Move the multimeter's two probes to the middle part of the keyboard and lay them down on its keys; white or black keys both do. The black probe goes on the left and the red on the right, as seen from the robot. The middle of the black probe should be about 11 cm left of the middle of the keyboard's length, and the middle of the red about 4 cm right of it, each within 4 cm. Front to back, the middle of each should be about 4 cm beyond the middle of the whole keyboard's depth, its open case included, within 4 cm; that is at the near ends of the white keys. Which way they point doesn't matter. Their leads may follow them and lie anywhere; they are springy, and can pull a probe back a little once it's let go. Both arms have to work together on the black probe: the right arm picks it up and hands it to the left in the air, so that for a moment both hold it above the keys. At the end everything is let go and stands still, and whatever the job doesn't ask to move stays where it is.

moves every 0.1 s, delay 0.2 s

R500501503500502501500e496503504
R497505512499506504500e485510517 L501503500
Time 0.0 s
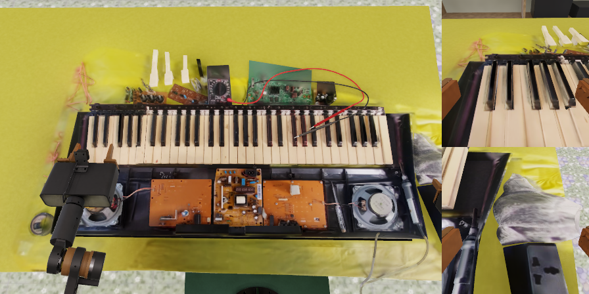C569 R634705309501565576600499500072e642689186 L421698329501536593600500499072e420693186

R496509523497511507500e472518534 L501503500
R490508533496516510500e460521551 L501502500
R481504540495519512500e452519564
R470498544495519514500e445512573
R459488546495518516500e442501577
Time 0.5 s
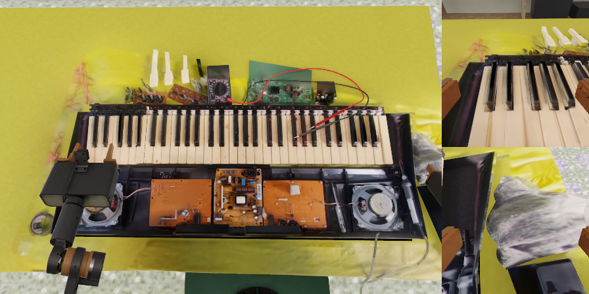C569 R633709320510570571597508478072e631695201 L421698329501536593600500499072e420693186

R449478544494516516500e442490578
R445469538495514514500e445481572
R444463530496511512500e450474560
R449463522496508509500e458472549
R459468515497506506500e468476535
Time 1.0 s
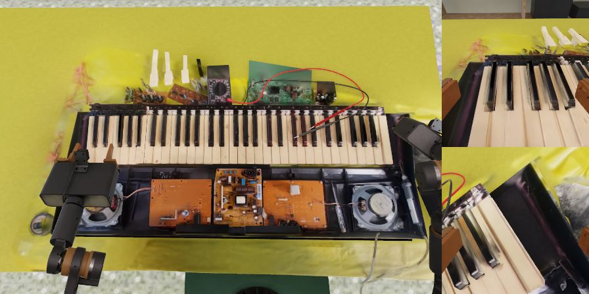C569 R611701340511582557580527446072e603693238 L421698329501536593600500499072e420693186

R474478508499503504500e481484519
R488490504e492494506
R495497502
R496499501
R497499500
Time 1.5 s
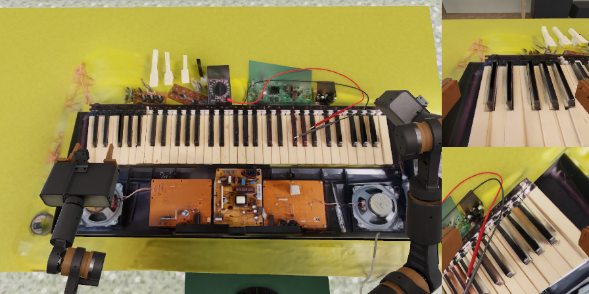C569 R597690345509585552573530438072e590684253 L421698329501536593600500499072e420693186

R497499500
R496499501
R496499501
R497499501
R497499501
R496499501
R496498501
R497498500
R498499500
R498500501
R498499501
R498499500
R498499500
R498499500
R498499501
R498500501
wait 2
R498501502499500500500e499499502
R495507506497502502500e498496508
R492513512494506504500e497492516
R490518516490508505500e496487523
R486521517488510506500e494483528
R481522516486511507500e494479530
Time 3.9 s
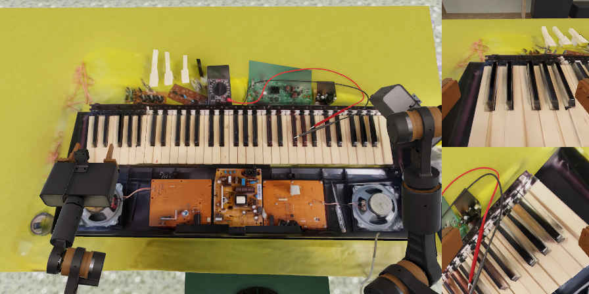C569 R595696350509590543566527429072e589680259 L421698329501536593600500499072e420693186

R477521513485511507500e493477530
R475519509485510506500e493475529
R473515504485509505500e493475526
R474511501486508504500e494476523
R476507498489506503500e495479518
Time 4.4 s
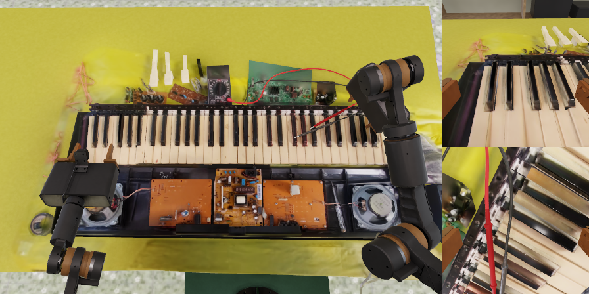C569 R584707355504598517548513413072e586670272 L421698329501536593600500499072e420693186

R481504497492505503500e496484512
R489502498495503502500e497490508
R496500499e499496503
hold
hold
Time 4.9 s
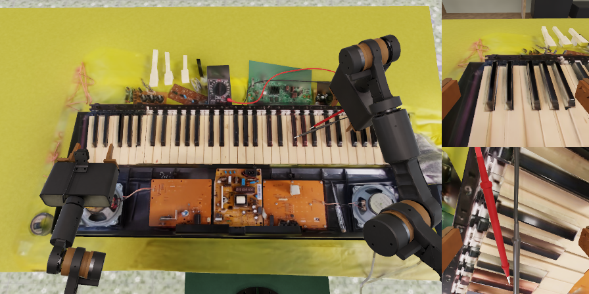C569 R575710354500600500538500408072e584661280 L421698329501536593600500499072e420693186

hold
hold
R503502501500500500460
R507504502500500500460
R508505503500500500460
R508505503500500500464
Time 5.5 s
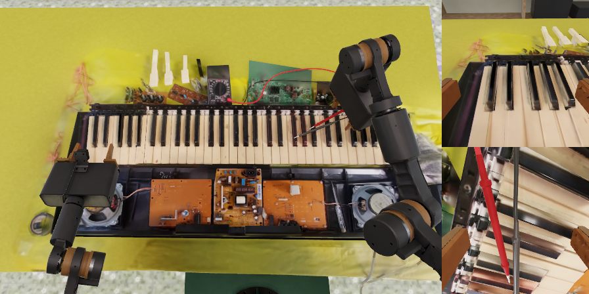C569 R575710354500600500538500408056e584661280 L421698329501536593600500499072e420693186

R508505503500500500475
R508506503500500500487
R508506502
R507505502
R504507502
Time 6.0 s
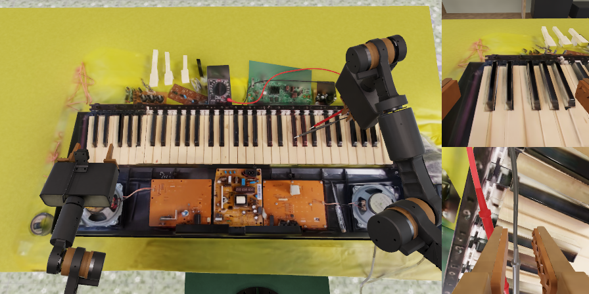C569 R580713356500600500538500408014e587662281 L421698329501536593600500499072e420693186

R501509500
R494506497
R488502496e500502498
R491501497e502501499
R493501497
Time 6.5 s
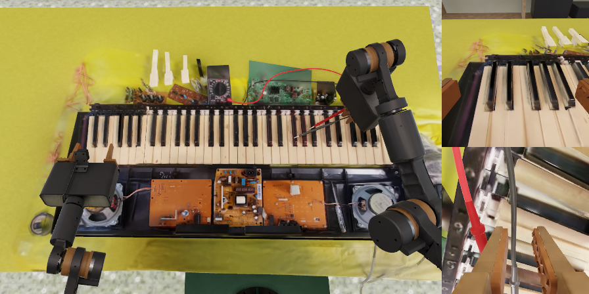C569 R579716355500600500538500408014e588663281 L421698329501536593600500499072e420693186

R490500497
R490500496
R491500496
R492500497
R493500498
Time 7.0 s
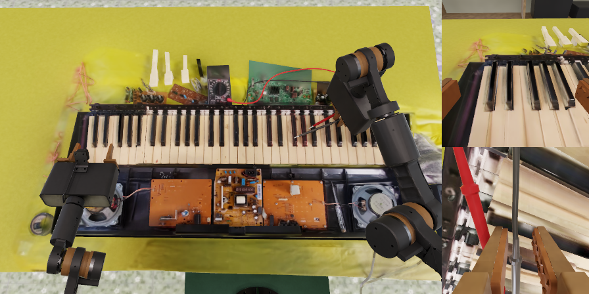C569 R574717353499600500539500408014e586664279 L421698329501536593600500499072e420693186

R493500498
R494500497
R495500498
R495500498
R495500498
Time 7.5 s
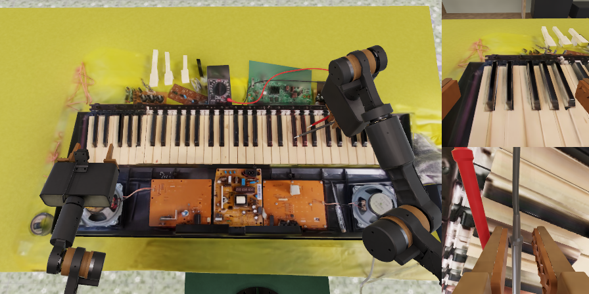C569 R571717352499600500539500408014e585663278 L421698329501536593600500499072e420693186

R496500499
R496500499e503501501
R497500499
R499500499
R497500499
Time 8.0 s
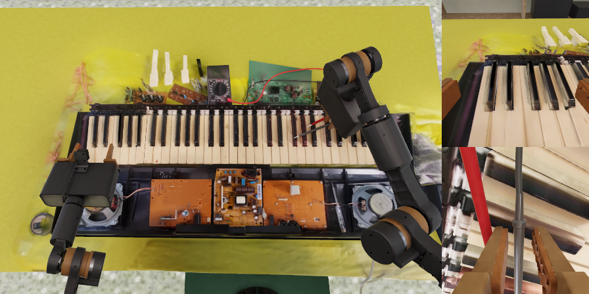C569 R568716351499600500539500408014e584663278 L421698329501536593600500499072e420693186

R497500499
R498500499
R498500499
R498501499
R498501499
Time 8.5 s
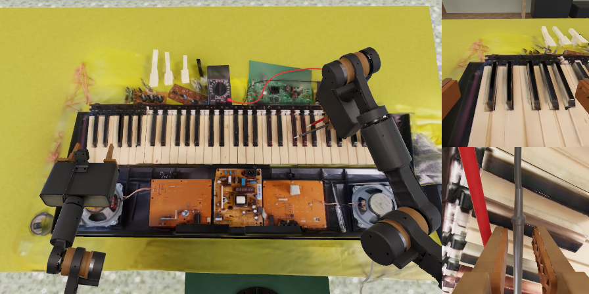C569 R567716351500600500538500408014e584664278 L421698329501536593600500499072e420693186

R498500499
hold
R499502500
R500502500
R501502499
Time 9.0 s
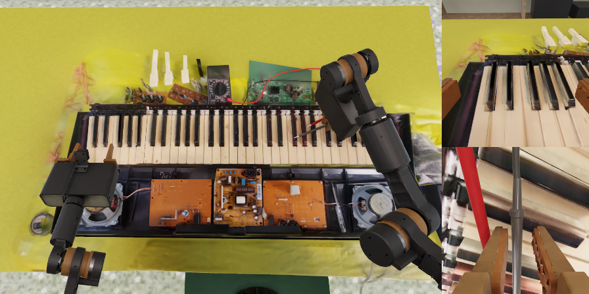C569 R566717351500600500539500408014e584664277 L421698329501536593600500499072e420693186

hold
hold
hold
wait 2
R500500500500500499486
R500500500500500499486
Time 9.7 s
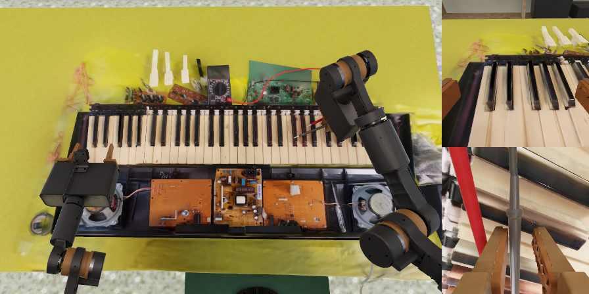C569 R566718350500600500538500408014e584664277 L421698329501536593600500499072e420693186

R499500500500500500494
R499500500500500500494
R500500500500500500494
R500494500
R500488500
R500486500
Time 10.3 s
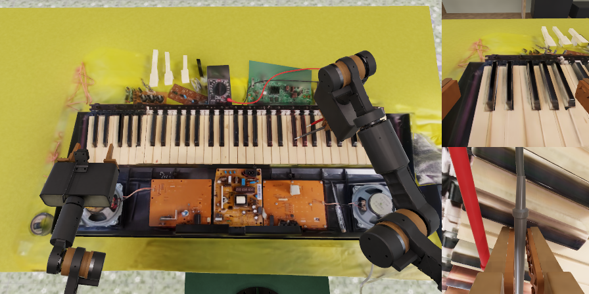C569 R566717350500600500539500408006e583664277 L421698329501536593600500499072e420693186

R500487500
R500488501
R500494501
hold
hold
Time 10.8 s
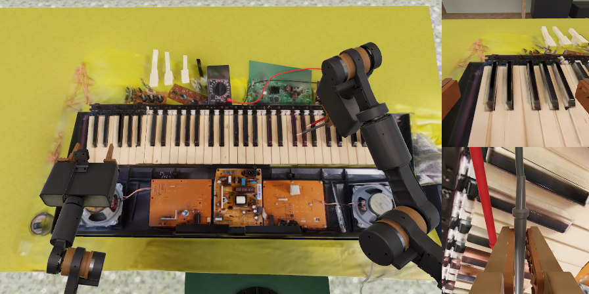C569 R567711350501600500538500408006e583662278 L421698329501536593600500499072e420693187

hold
L506501504500501499500e500502505
L522504513499505497500e499506516
L543506524497510495500e497511532
L565505532496515494500e497513548
L583501535495521494500e496513561
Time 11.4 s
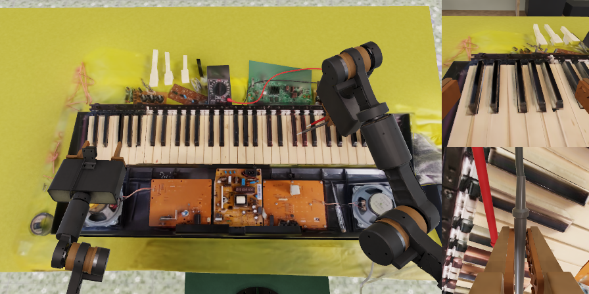C569 R567711350501600500538500408006e583662278 L432701334511539592599495491072e420695195

L596497532495526496500e496509571
L603492525495529499500e496503579
L603489514495531503500e495495584
L595489503496533508500e495487585
L580492492496533512500e496478582
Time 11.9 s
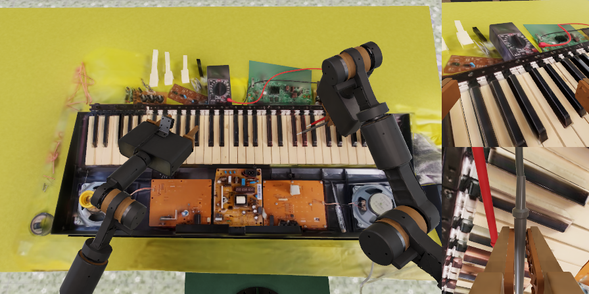C569 R567711350501600500538500408006e583662278 L485701347555548569582486445072e418697231

L562495486497531514500e497472576
L543499483498528515500e497468567
L525501484498524516500e497467556
L512502488498519514500e499470545
L505501493499513511500e499476532
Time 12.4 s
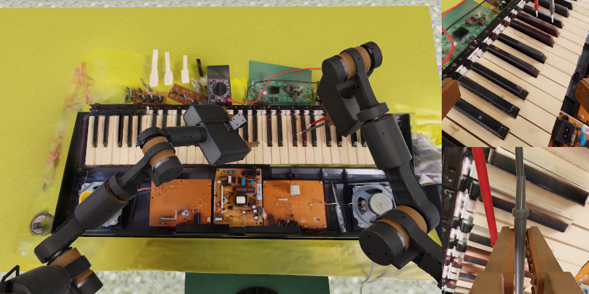C569 R567711350501600500538500408006e583662278 L516702337567569527541496409072e416685267

L501500497500507507500e499485518
L500499499501502502500e498495506
hold
hold
hold
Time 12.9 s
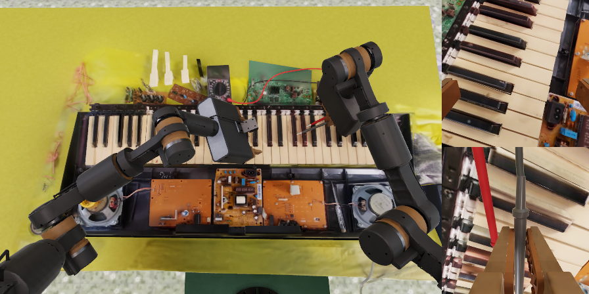C569 R567711350501600500538500408006e582662278 L517702335562576518529500404072e415677279

hold
R488497498500501501494e495497499
R459491493500503501494e482487498
R429486486500505501494e468476495
R417482478500505500494e463470491
R426483474500504499494e467472490
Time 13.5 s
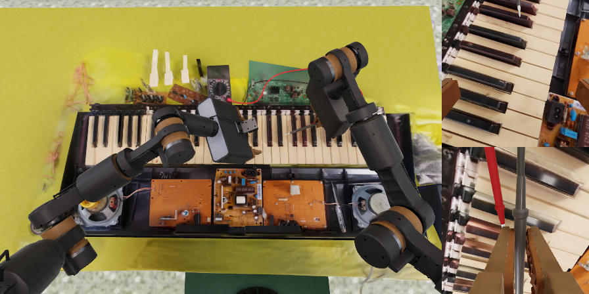C569 R550708347499600500533500406006e577658277 L517702335562576518529500404072e415677279

R453489480e479482492
R482495491e491493496
R498499499
hold
hold
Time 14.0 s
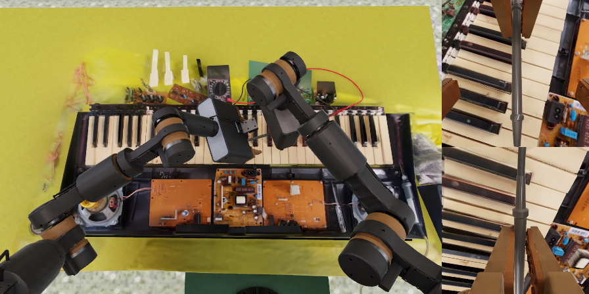C569 R528703339500600499530500405006e566649273 L517702335562576518529500404072e415677279

hold
L500501500500500500460
L500503500500500500460
L500503500500500500460
L500502500500500500460e509508492
L500501500500500500461e509507493
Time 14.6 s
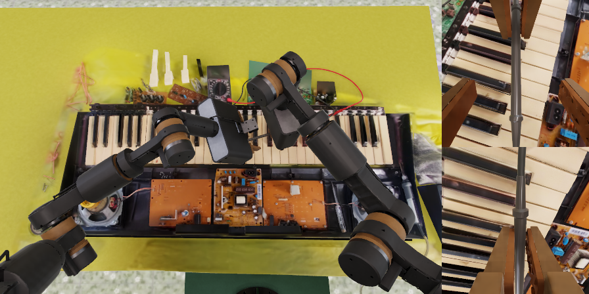C569 R528703339500600499530500405006e566649273 L518702335562576519529500404045e415677278

L501500499500500500473
L500500500500500500484
L500500500500500500494
L500501500500500500495
L500500500500500500495
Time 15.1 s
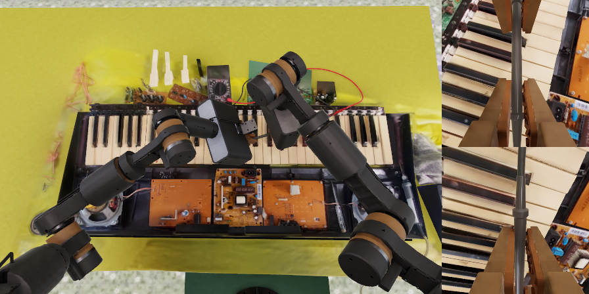C569 R528703339500600499530499405006e566649273 L517704335562576519529500404006e417679276

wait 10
R499500500500500500516
R500500500500500500516
R500500500500500500512
hold
hold
hold
hold
R500494500
R500488500
R500486501
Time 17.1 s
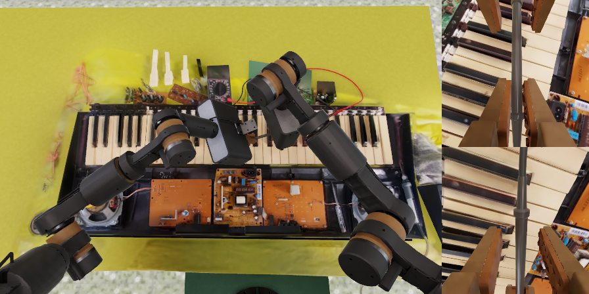C569 R528702339500600500530500405021e566648274 L517704335562576519529500404006e417679276

R500488500
R500494500
Re504501503
Re504501503
hold
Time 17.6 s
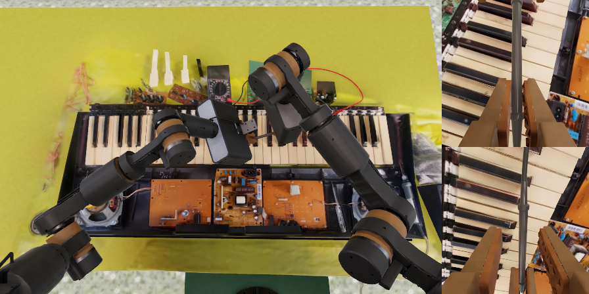C569 R529697340500600500530500405021e565647274 L517704335562576519529500404006e417679276

hold
hold
L487506500499501500495e489501496
L454520499498502500495e462502486
L420529498498502500495e435500474
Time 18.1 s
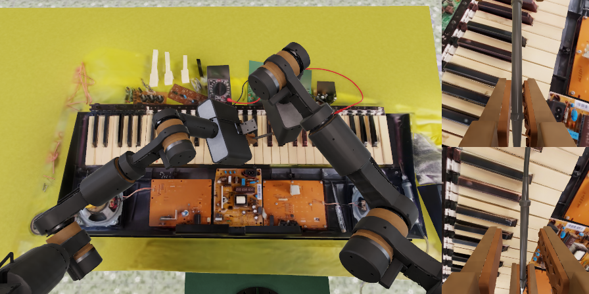C569 R528697340500600501530501405021e566647275 L516704335562576518528499404006e411679274

L404526496499502500495e424493467
L411516495501502501495e432487468
L441507496e456488479
L477503498e483494491
L495501499
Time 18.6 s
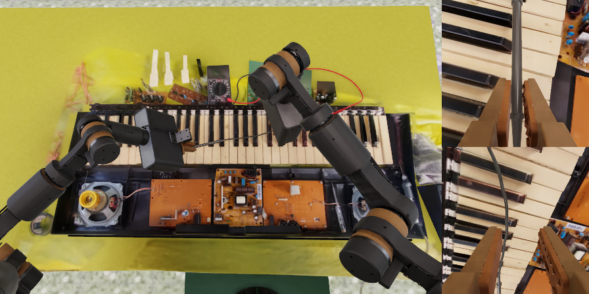C569 R528697340500600501530501405021e566647275 L474714333562577515524499403007e386676263

L500500500
hold
hold
R505501503e503501502
R521506513500497500500e511505507
R540511523500493500500e521510513
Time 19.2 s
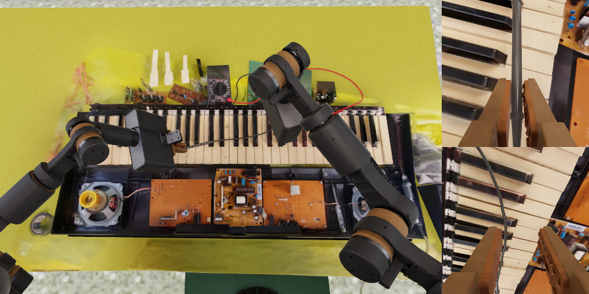C569 R529697340500600501530501404021e569648277 L474714333562577515524499403007e382675262

R555514529499492501500e529513517
R565516531500492500500e534515518
R567516528500492500500e536516516
R564514523500492499500e534514513
R552511516501494499500e528511509
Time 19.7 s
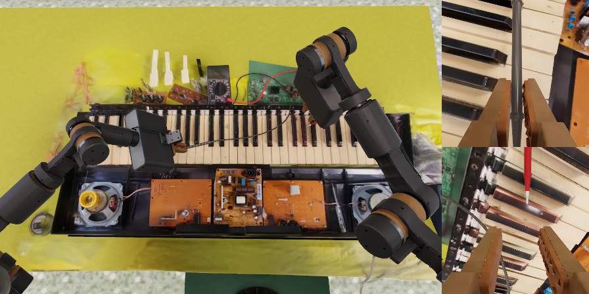C569 R559704355500600500545500411021e581654283 L474714333562577515524499403007e382675262

R533507509500497500500e517508504
R513503503e506502502
R502500501
hold
hold
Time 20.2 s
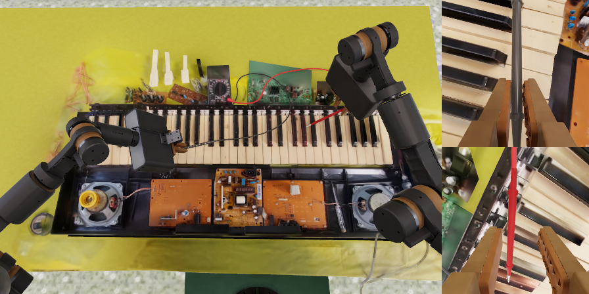C569 R574708359500600499550499414021e590658286 L474714333562577515524499403007e382675262

hold
R499504500500501500500 L501502500
R499507501501502500500 L501503500
R499508500500502500500 L502503500
R498508500500502500500 L502503500
R498506501500502500500 L501502500
R499506500 L501502500
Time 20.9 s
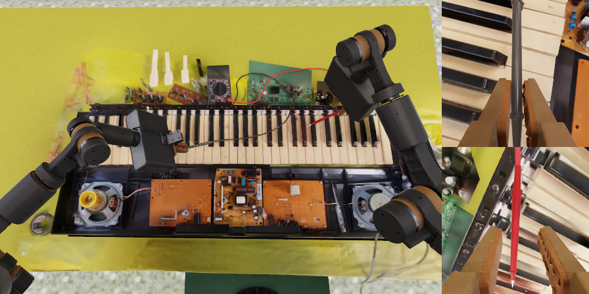C569 R573711359500600500548500412021e590658286 L474715333563576515524499403007e383676262

R499505500500501500500 L502502500
R499505500500502500500 L501502500
R499504500 L501502500
R499504500 L501502500
R500502500
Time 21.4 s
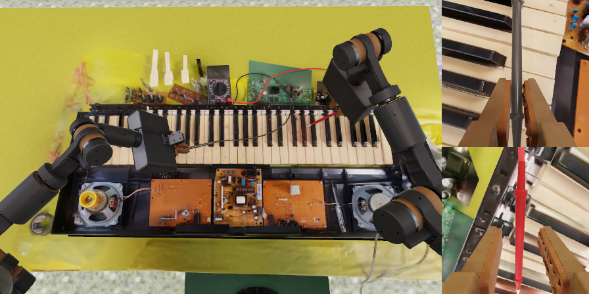C569 R572713360500600500546500411021e590658286 L475716333563576515524499403007e383676261

R500502500 L500501500
R500503500e506501502 L500502500
R500503500e506502501 L500503500
R502503500 L500502500
R500502500 L500502500
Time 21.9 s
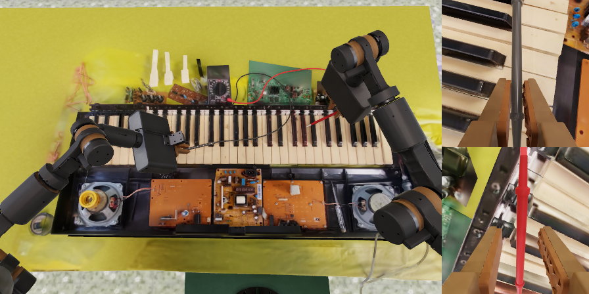C569 R572715360499600500546500411021e591659286 L475717333563576515524499403007e384676261

R500502500 L500502500
R500502500 L500502500
R500503500 L500502500
R500503500 L500502500
R500502500 L500502500
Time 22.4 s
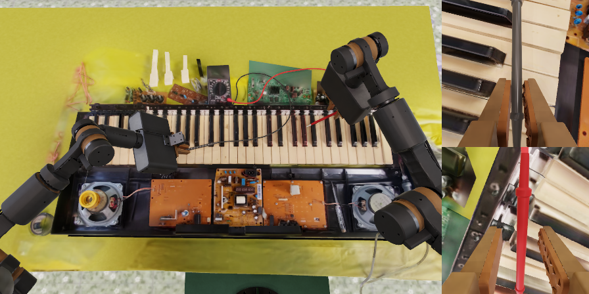C569 R572716360499600500546500411021e591659286 L475718333563576515524499403007e384677261

R500502500 L500502500
R500503500 L500502500
R500503499 L500502500
L500502500
hold
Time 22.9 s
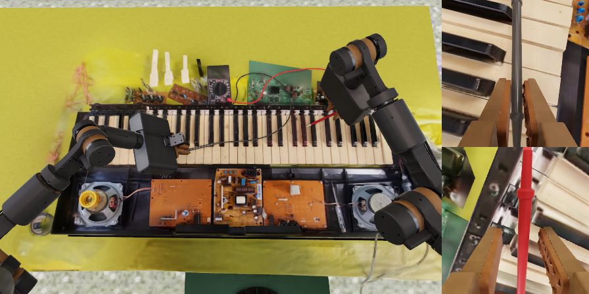C569 R572717359499600500546500411021e591659286 L475719333563576515524499403007e384677261

hold
hold
hold
R500500501500501500478 L500500500501500500514
R500500500500501500478 L501500500501500500510
R500500500500500500487 L500501499500500500506
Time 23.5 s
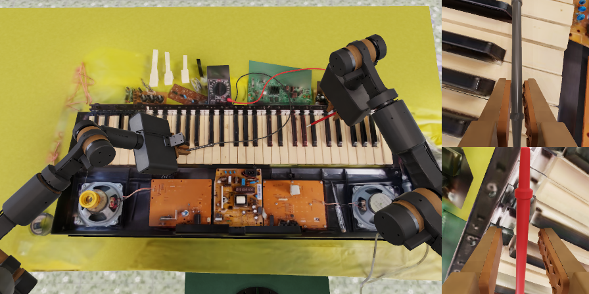C569 R572717359499600500545500411017e591659286 L475720334563577515524500403008e384677261

R500500500500500500494
R500500500500500500494
R500500500500500500494
hold
R500496500 L498494501
R500493500 L495489501
R500492500 L494488500
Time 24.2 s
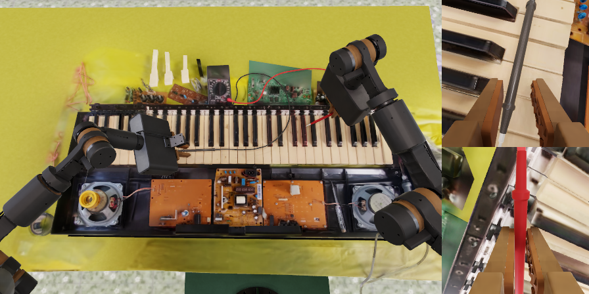C569 R572717360499600500545500410006e591659286 L475719333563576515524500403017e383677260

R499492500 L494487500
R499491500 L494487500
R500491500 L494488500
R500492500500499500494 L494488501
R500493500 L495489501
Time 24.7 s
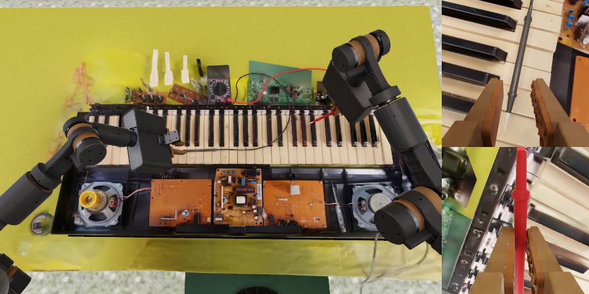C569 R572713359500600500544500410006e591659286 L472713333563576515524500403017e381675261

R499497501 L498494501
hold
hold
hold
R496500498e498501498
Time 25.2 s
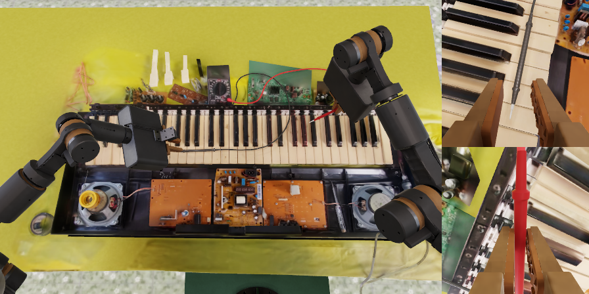C569 R573711360500600500545500411006e590658286 L471710333563576515524500403017e380673262

R485502493500503500494e492500495
R470504486499508500494e483500491
R458505480499510500494e477499487
R450505475500511500494e473499483
R445504470500512499494e470497480
R443502467500512500494e469495479
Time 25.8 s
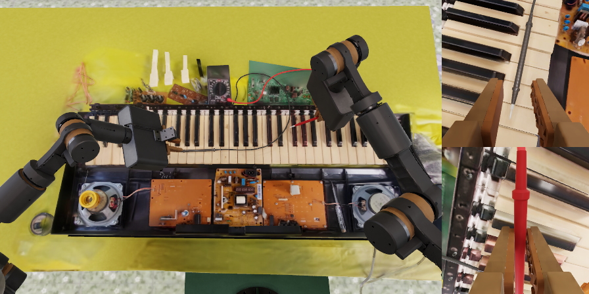C569 R558712353500600499533499406006e583657282 L471710333563576515524500403017e380673262

R445500467500512500494e471495478
R450499468500512500494e474493479
R458498471500510501494e478495481
R468498477500507501494e484496485
R481498486500504500494e491497491
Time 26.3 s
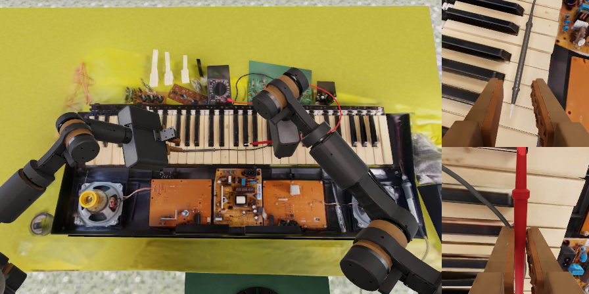C569 R530713336500600500509500400006e569655271 L471710333563576515524500403017e380673262

R493499495e497499497
hold
hold
hold
hold
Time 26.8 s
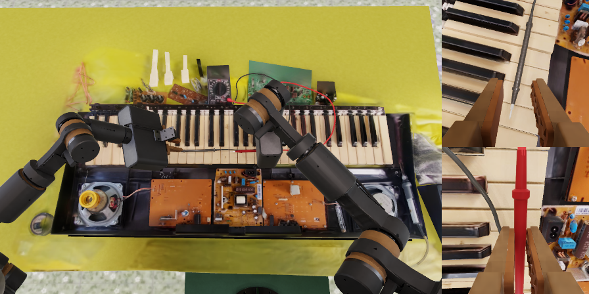C569 R523713331500600499504499400006e565654267 L471710333563576515524500403017e380673262

R500503500
R501505500
R502506500
R501505500
R501505500
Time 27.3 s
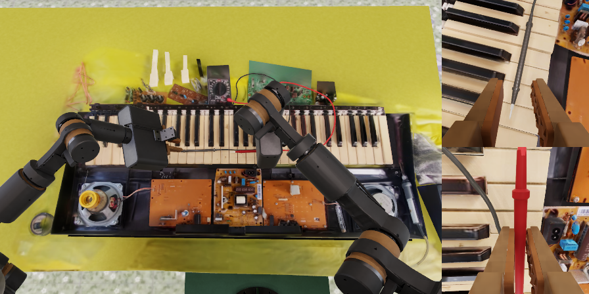C569 R523714331500600500503500400006e565654267 L471710333563576515524500403017e380673262

R501504500
R501504500
R500504500e506504503
R500503499e506504503
R503503501
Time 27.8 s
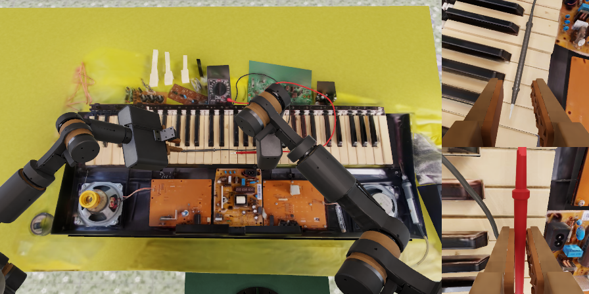C569 R523716331500600500503500400006e566655267 L471710333563576515524500403017e380673262

R501503500
R501502500
R501502500
R500503500
R500503500
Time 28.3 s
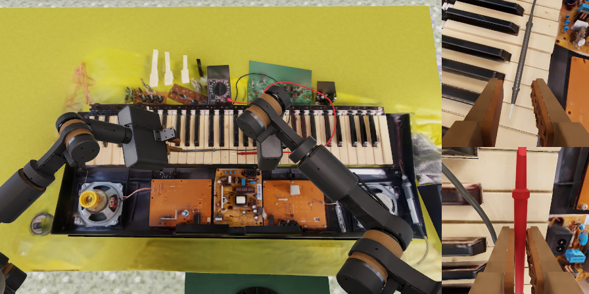C569 R524717331500600500503500400006e567656268 L471710333563576515524500403017e380673262

R501502500
R501502500
R500503500e505503502
R500503500e506503503
R502502501
